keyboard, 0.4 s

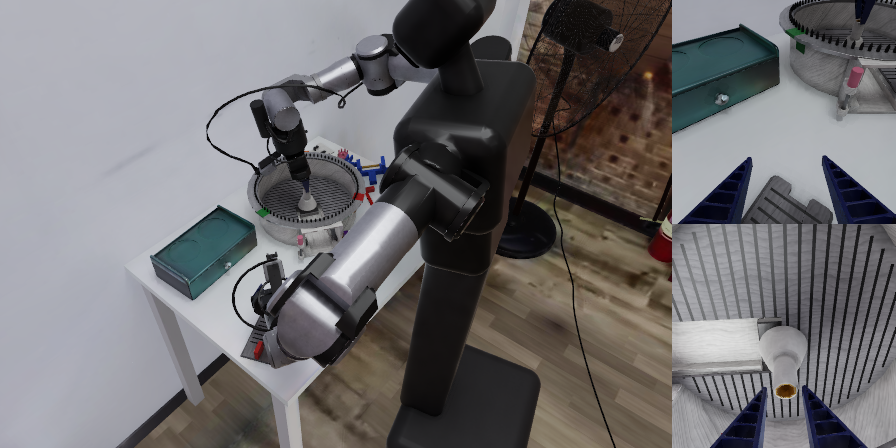R -83 942 1128, 12 99 6, -28 -2 96, 30. L -142 953 780, -26 38 89, 96 -3 29, 61. Camera 1044, 0 70 72, 100 -1 0

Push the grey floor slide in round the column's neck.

R> x1 L> a12 f9 s49 k4 e8 j5 x10
